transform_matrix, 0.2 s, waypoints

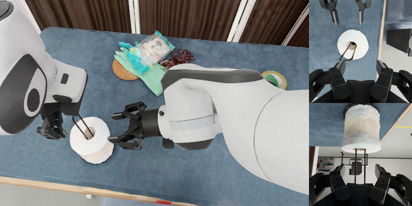R 373 166 187, -2 91 -42, -100 -2 1, 60. L 334 264 298, 0 0 -100, -100 0 0, 60. Camera 103 22 844, 48 5 -87, 10 -99 0
right matrix: 0.003 -1.000 -0.022 0.373 -0.422 -0.021 0.906 0.166 -0.907 0.006 -0.422 0.187; gripper: 0.060
left matrix: 0.005 -1.000 -0.002 0.334 -1.000 -0.005 -0.001 0.264 0.001 0.002 -1.000 0.298; gripper: 0.060

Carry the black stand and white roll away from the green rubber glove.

right matrix: 0.003 -1.000 -0.023 0.372 -0.424 -0.022 0.905 0.167 -0.906 0.007 -0.424 0.206
left matrix: 0.004 -1.000 0.000 0.334 -1.000 -0.004 0.000 0.264 0.000 0.000 -1.000 0.298
